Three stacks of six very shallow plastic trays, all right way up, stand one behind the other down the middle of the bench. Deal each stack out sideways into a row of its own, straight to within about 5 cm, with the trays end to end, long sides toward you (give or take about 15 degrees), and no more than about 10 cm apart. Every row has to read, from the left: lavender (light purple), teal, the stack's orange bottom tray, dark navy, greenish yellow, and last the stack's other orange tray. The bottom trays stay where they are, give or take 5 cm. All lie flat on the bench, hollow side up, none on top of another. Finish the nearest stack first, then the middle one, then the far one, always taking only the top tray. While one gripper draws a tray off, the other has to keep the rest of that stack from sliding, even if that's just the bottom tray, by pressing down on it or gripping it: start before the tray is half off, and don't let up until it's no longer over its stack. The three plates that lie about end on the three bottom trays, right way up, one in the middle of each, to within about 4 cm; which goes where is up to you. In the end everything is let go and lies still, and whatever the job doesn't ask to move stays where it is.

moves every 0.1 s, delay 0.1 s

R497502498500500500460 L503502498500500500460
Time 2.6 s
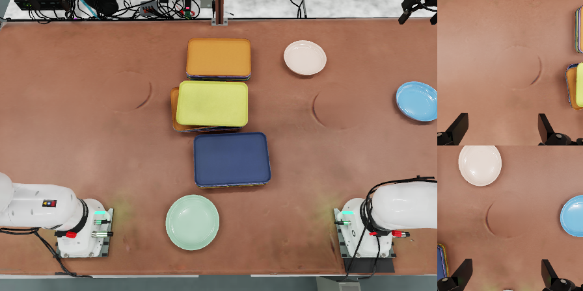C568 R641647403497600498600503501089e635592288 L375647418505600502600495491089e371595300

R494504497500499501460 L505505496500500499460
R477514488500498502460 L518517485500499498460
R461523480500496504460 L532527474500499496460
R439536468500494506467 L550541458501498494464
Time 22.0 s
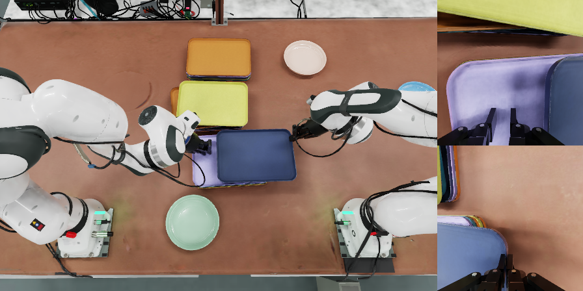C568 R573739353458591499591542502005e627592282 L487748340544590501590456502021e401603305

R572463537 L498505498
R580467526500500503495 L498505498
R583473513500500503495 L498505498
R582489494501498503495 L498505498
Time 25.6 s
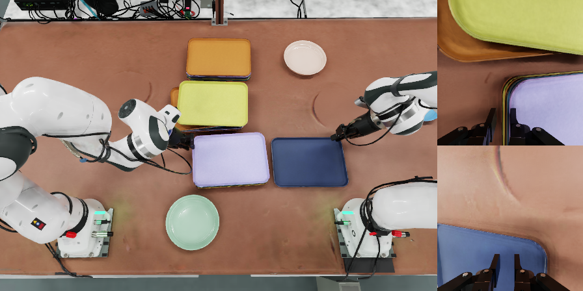C568 R612747355455589497589545501022e633592290 L470749346542591502590458507021e396600301

R407477483502501498500 L505495502
R410477481502502498500 L504495502
R412476483503502499500 L502496502
R411475484503503499500 L500498501
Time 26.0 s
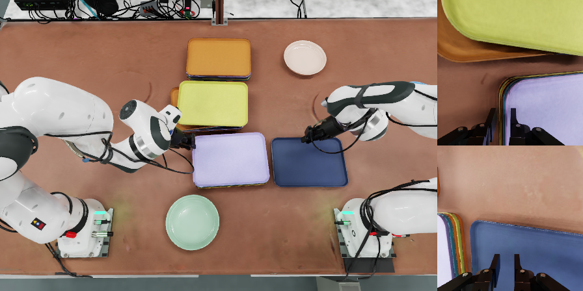C568 R581743351456590496590544502022e627592285 L472749347543590503590457506021e396600302

R411476484502503500500 L499498501
R411477483502503500500 L499499501
R413481483 L499499501
R426487487
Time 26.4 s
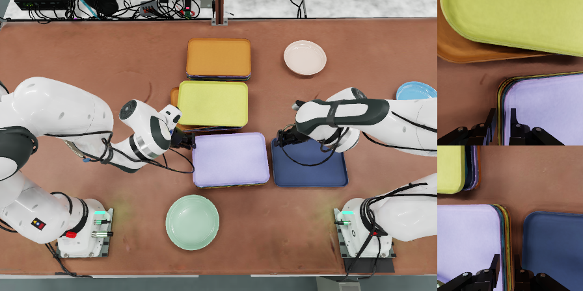C568 R549735343455589498589545503022e623592282 L472749347543590503590457507021e396600302

R439492491
R463498498
R481500504
R494501507
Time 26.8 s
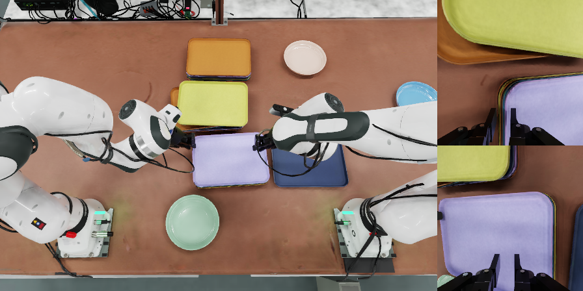C568 R533733339454589498589546502022e619593283 L472749347543590503590457507021e396600302

R500500507
R502498506
R502497506
R502497506
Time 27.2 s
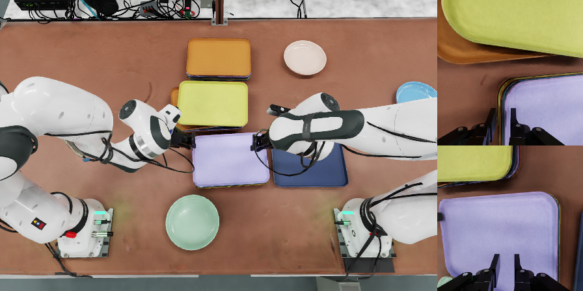C568 R532734340455589498589545501022e618593285 L472749347543590503590457507021e396600302

R502497505
R502497504
R502498502
R502498501
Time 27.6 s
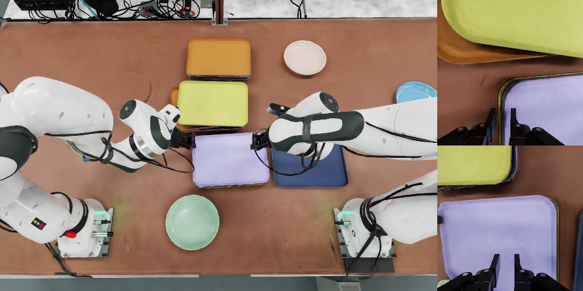C568 R532734341456590499590544501022e618593285 L472749347543590503590457507021e396600302

R501498500
R501498499
R500498499
R500498499
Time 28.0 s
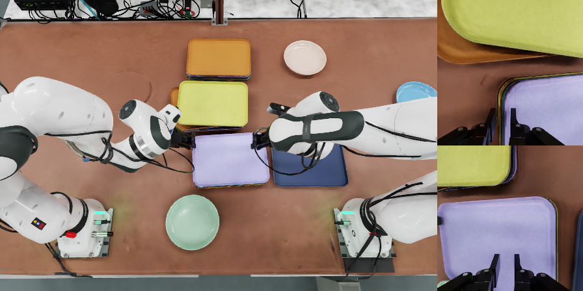C568 R532734341456590499590544501022e618593285 L472749347543590503590457507021e396600302

R501498499
R501498500
R501498500
R501498500
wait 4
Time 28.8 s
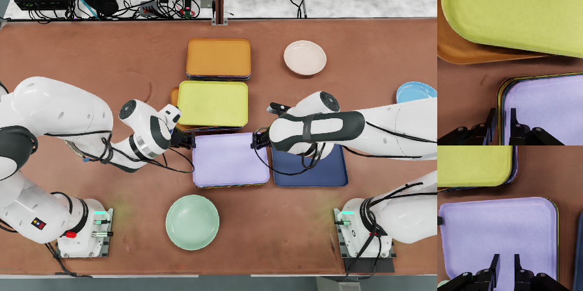C568 R532733341456590500590544501022e618593285 L472748347543590503590457507021e396600302

R501501498
R502501498
R502501498 L500500499500501500478
R502501498 L501500499500501500478
R502501498 L502500499500500500479
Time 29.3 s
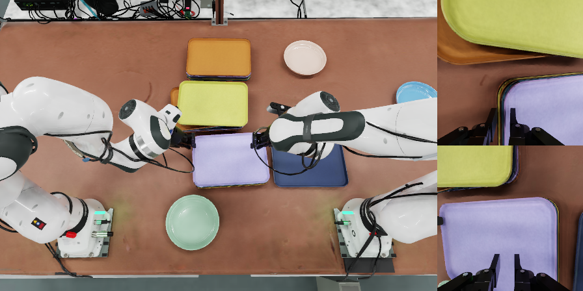C568 R532733341456590500590544501022e618593285 L472748347543590503590456506013e396600301

R501501498 L503500499500500500494
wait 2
L502497500
L502494500
L502485500
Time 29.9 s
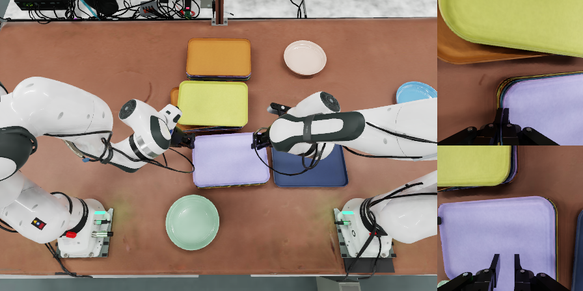C568 R533733341456590500590544501022e618593285 L472748347544590503590456506004e396599301

L501476500
L499475499
L497477498
L487484498
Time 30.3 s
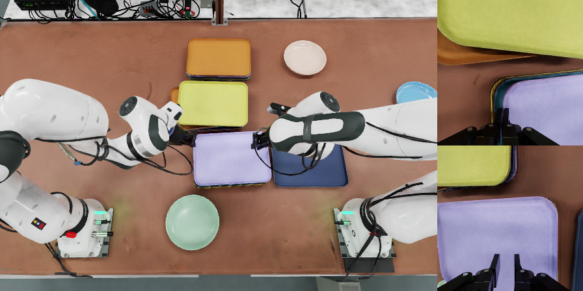C568 R533733341456590500590544501022e618593285 L474743348544590503590456505004e393598298

L478491499499500501496
L461496500499501501496
L448498503499503501496
R500503500 L443497504500503500496
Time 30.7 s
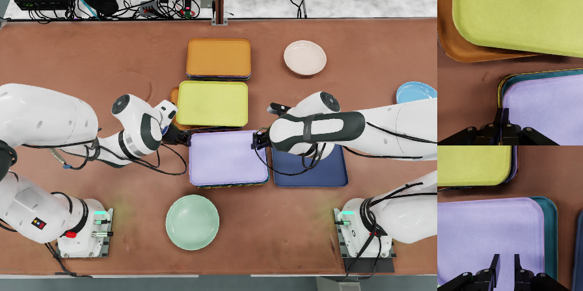C568 R533733341456590499590544501022e618593285 L465742347543590502590457504004e389596293

R501507500 L444495504500503500496
R501518500 L460493501
R501528500 L475492499
R501539501 L489493499
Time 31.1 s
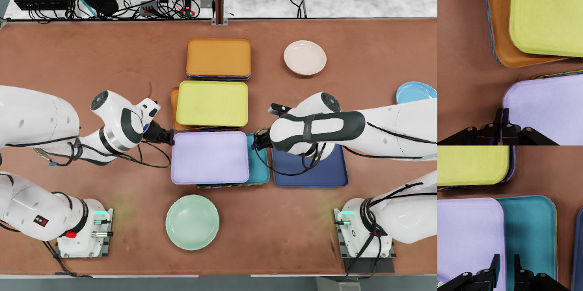C568 R533734340455589499589545500022e617593286 L451742348543590501590457503004e385594289

R501549503 L496494499
R499549504 L499495500
R495544506 L499496501
R492533507 L499496501
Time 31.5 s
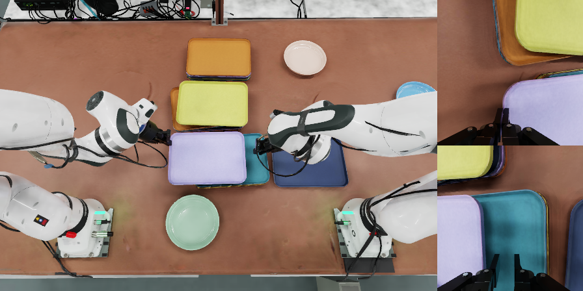C568 R536742339454589499589546501022e614595291 L450741348543590501590457502004e383594287

R491525508 L499496501
R493519508 L499497501
R494516508 L499497501
R495515507
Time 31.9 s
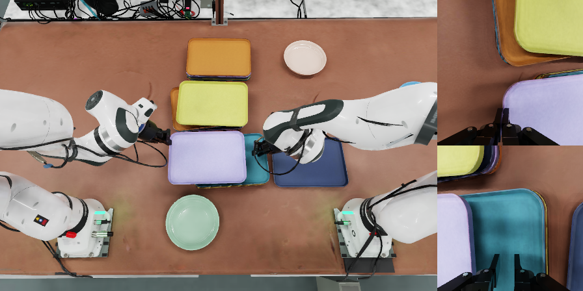C568 R535747339455589498589545501022e610597296 L450741348543590501590457502004e383594287

R496515507
R496516506
R496517506
R496518506
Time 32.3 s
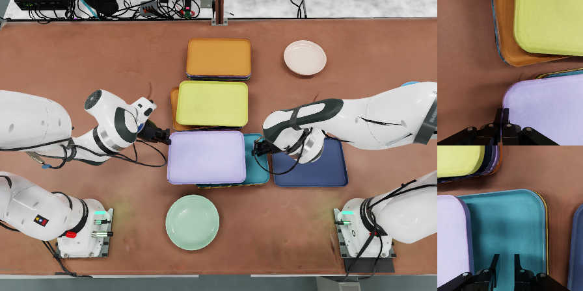C568 R535747339454589498589546501022e610597297 L450740348543590501590457501004e383593286

R496518506
R496518506
R496518506
R496518506
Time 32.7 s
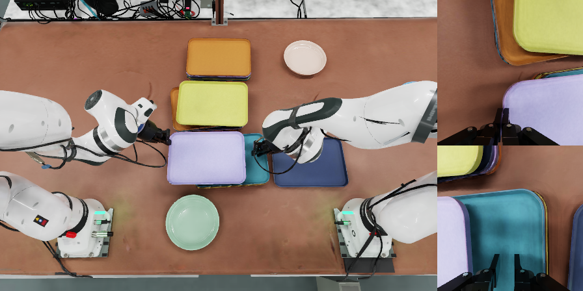C568 R534748339454589498589546501022e610597298 L450740348543590501590457501004e383593286

R497517506
R497516506
R497516506
R497515506
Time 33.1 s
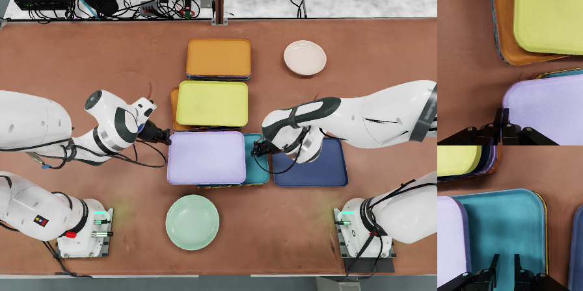C568 R534748339454589498589546501022e609598299 L450740348543590501590457501004e383593286

R497515506
R497515504
R498514500
R500512498
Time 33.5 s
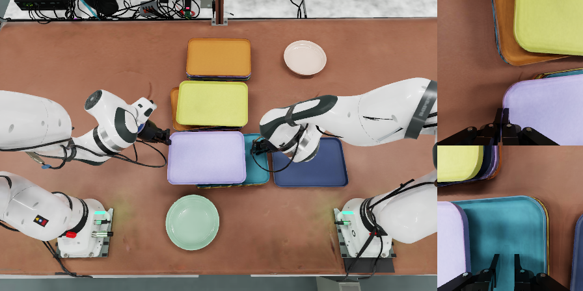C568 R534750341455589500589545501022e608599300 L450740348543590501590457502004e383593286

R501507498
R503505497
R504505496
R504505496
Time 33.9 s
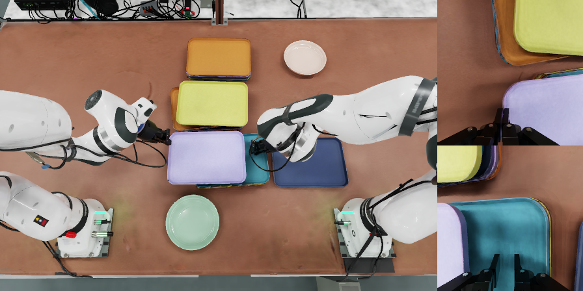C568 R533751342455589501589545501022e607600302 L450740348543590501590457502004e382593286

R504505496 L497494502
R504505496 L493487503
R504505496 L473480509
R504505496 L453475513
R504505496 L427473517
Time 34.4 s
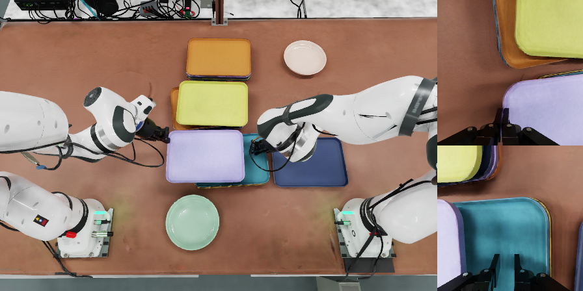C568 R533751342455589501589545501022e607600302 L447738350542591501591458501004e381593284

R504505496 L410472519
R504505496 L402474516
R504505496 L400476513501501497496
R504505496 L402480509501502497496
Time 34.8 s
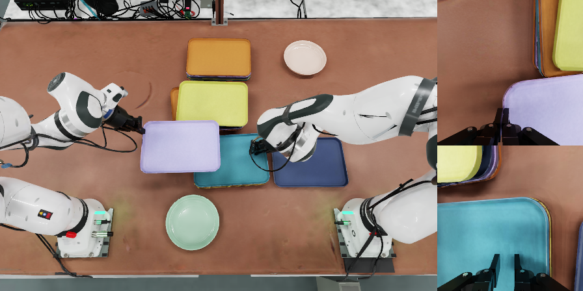C568 R533751342455589501589545501022e607600302 L417731358541591500591459504004e372592273

R504505496 L404484507501502497496
R504505496 L405488504502502498496
R504505496 L406492503502503498496
R504505496 L407494501502503498496
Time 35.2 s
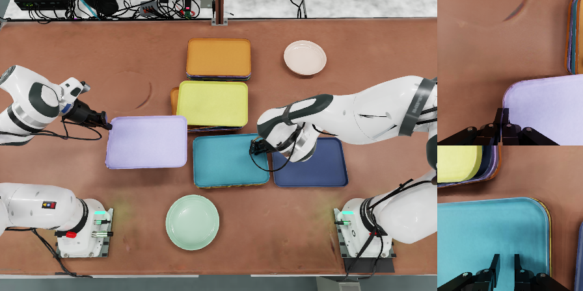C568 R533751342455589501589545501022e607600302 L390728359542591501591458504004e369593267

R504505496 L406495501501503497496
R504500496 L405500498501502497496
R504496496 L402505496500502498496
R504478496 L400519492499503498496
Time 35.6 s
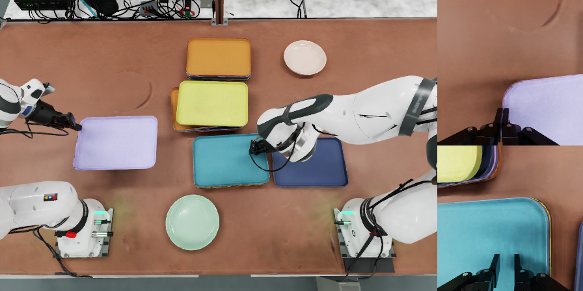C568 R533751342455589500589545501022e607599302 L358726357542591504591458503004e366593269

R504460496 L399531489498503498496
R506450495 L398549484497504498496
R510444492 L397563480496504499496
R517454488 L408568480496504499496
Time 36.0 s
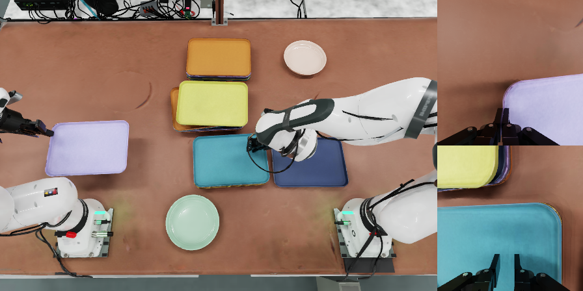C568 R529745343456590500590544501022e609598299 L334733353543590505590457503004e361593279

R522468486 L420568484497503499496
R523481487 L445554494498502499496
R521489488498499498500 L464540501
R517492490498500498500 L480527506
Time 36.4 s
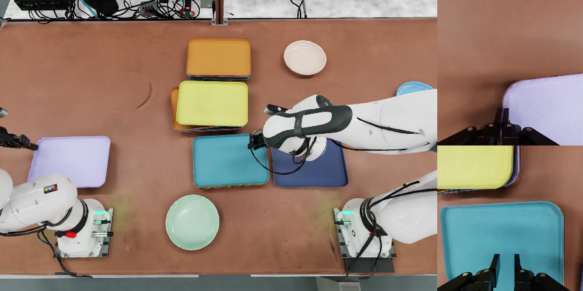C568 R530737342455589501589545502022e614595291 L313748345543590500590457503004e351598300

R515492491 L489519509503501499496
R515491492 L493515509504501499496
R514491492 L495515508504501499496
R512490493 L495514508504501499496
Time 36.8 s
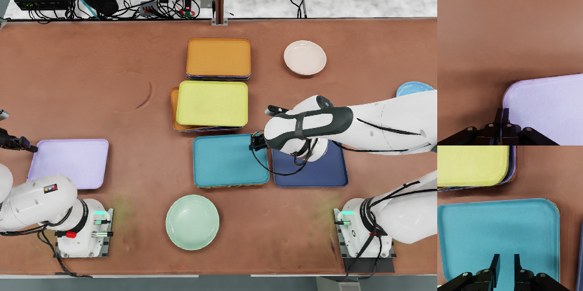C568 R532738341456590499590544501022e615594289 L310752345543590498590457503004e349600306

R508487497 L495514507504501499496
R503486500 L495513507503501499514
R499488502 L494512506503500499513
R498492503 L494512507503500499513
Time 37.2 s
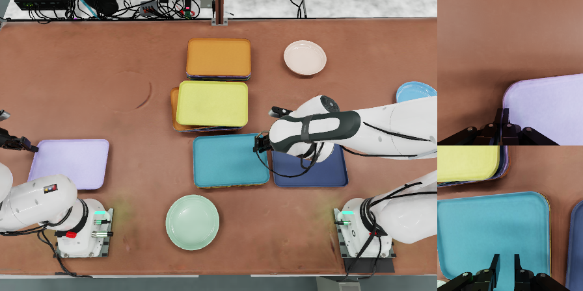C568 R535736339457590499590543501022e617593286 L310753345543590498590457503013e348601307

R498498502 L494512507503500499500
R498502501 L494512505
R498504501 L495510502
R498504501 L493498501
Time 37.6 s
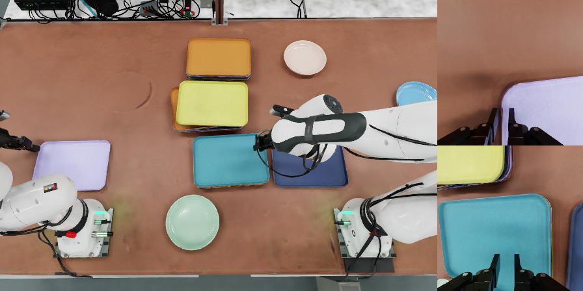C568 R535734340456590500590544501022e618593284 L309755347544590500590456502017e347602309

R498504501 L491486501
R498504501 L489474501501500500504
R498504501 L489465499
R498504501 L504467495
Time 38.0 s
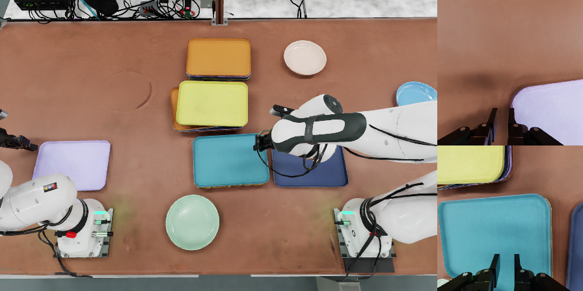C568 R535734340456590500590544501022e618593284 L305754349543590501590457502021e346603310

R498504501 L519471493
R498503501 L550476492
R497502502 L576479492
R497500503 L600481495
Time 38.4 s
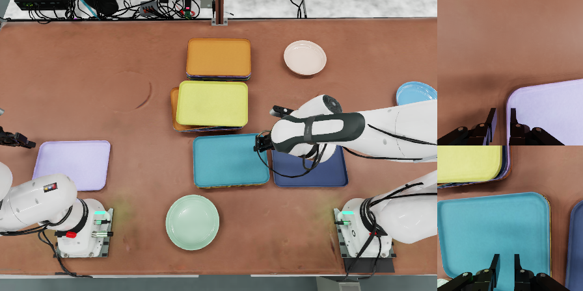C568 R535736339457590499590543500022e618593285 L311751350545589501589455502021e349600306

R496499503 L611482498499499502500
R497499503 L615482502
R498499503 L615482505502498502500
R500500502 L613483508503497501500
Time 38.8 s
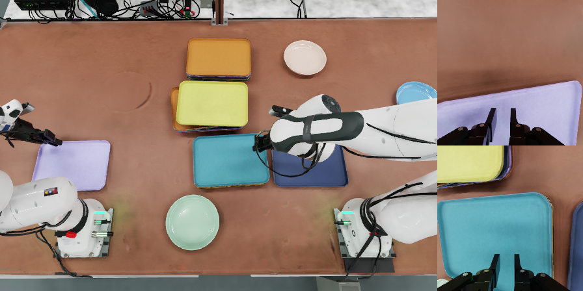C568 R534735340456590499590544500022e617593285 L342749353545590499590455502021e358596297

L611485508502497501500
L608487505502497501500
L606488502501497501500
L604488497501497501500
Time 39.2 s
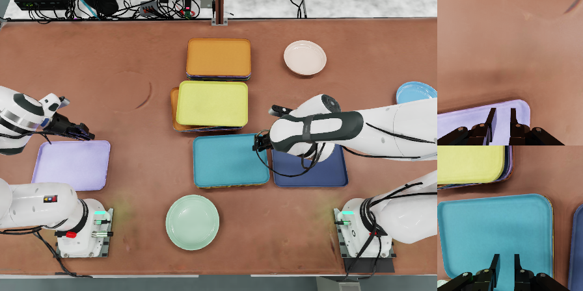C568 R534735340456590500590544501022e617593285 L371748358545589500589455502021e366593291

L602488493501497501500
L600488490501497501500
L599488488501497501500
L597488484501497501500
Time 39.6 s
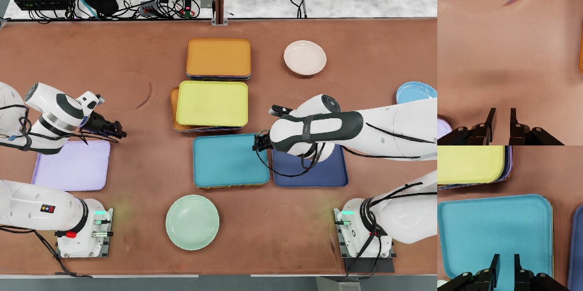C568 R534735340456590500590544501022e617593285 L408747358545589501589455504021e374593289

L597489484501497501500
L597491482501497501500
L597494480500497501500
L595498480
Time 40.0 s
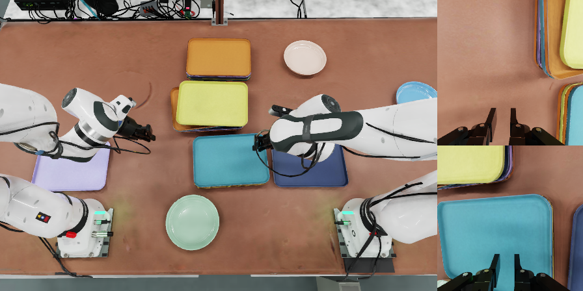C568 R534735340456590500590544501022e617593285 L439743352545589503589455504021e381594289

L594500481499497501500
L578501487499497501500
L563502491500497501500
L538504498500497501500
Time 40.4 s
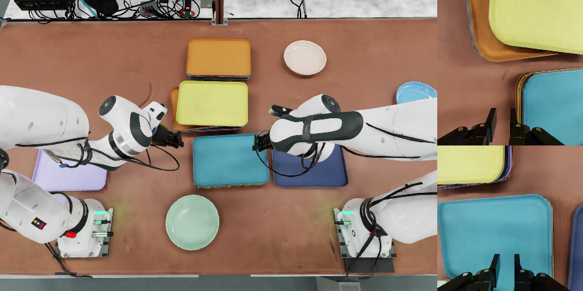C568 R534735340456590500590544501022e617593285 L462743346544590502589456505021e389595292

L521505502
L511509504
L508511503
L509513502
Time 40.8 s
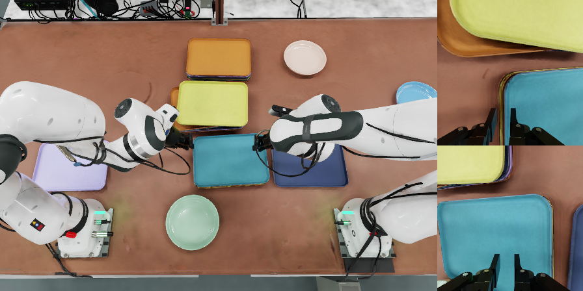C568 R534735340456590500590544501022e617593285 L470746345544590502590456507021e394598298

L509514502
L508510503
L506506503
L504501503
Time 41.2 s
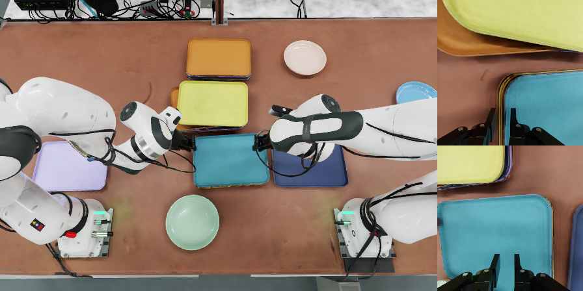C568 R534735340456590500590544501022e617593285 L472751345544590501590456508021e398601303

L502497503
L501495502
L501494502
L500494502
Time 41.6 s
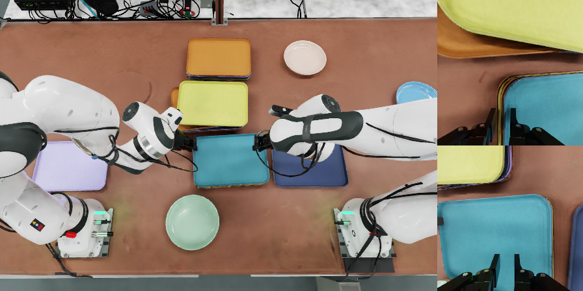C568 R534735340456590500590544501022e617593285 L473752346544590502590456508021e399602304

L500494501
L500494500
L499495500
L499495501
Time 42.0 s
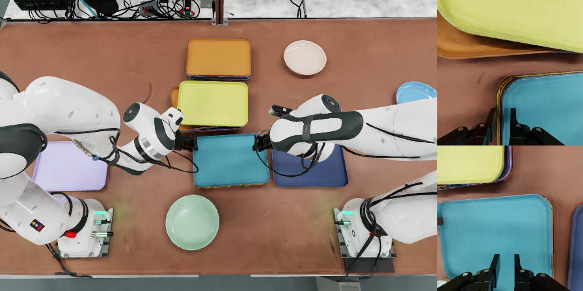C568 R534735340456590500590544501022e617593285 L473752346543590503590457507021e399602304

L498495501
L498495501
L498496500
L498498499
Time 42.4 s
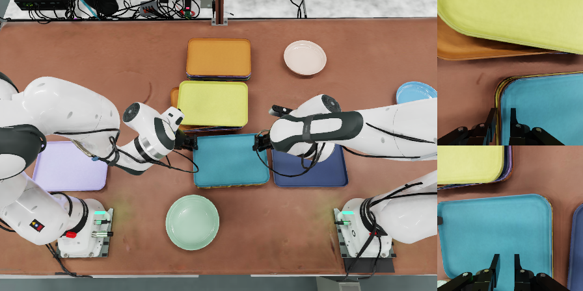C568 R534735340456590500590544501022e617593285 L474751346543590504590456507021e399601303

L498500498
L497501497
L497501497
L498500497
